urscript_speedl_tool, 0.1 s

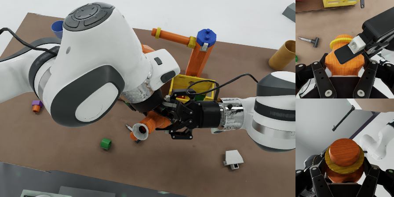R 29 479 196, -100 -1 -2, 1 70 -71, 73. L 41 492 195, 34 94 -4, 88 -34 -35, 73. Camera 763, 1 89 46, 100 -1 0

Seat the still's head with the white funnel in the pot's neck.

speedl(in_tool([-0.006, 0.002, 0.004, -0.01, -0.01, 0.04]), a=5) # right
rq_move(0) # right
speedl(in_tool([-0.003, 0.005, 0.009, 0.00, -0.04, 0.04]), a=5) # left
rq_move(159) # left
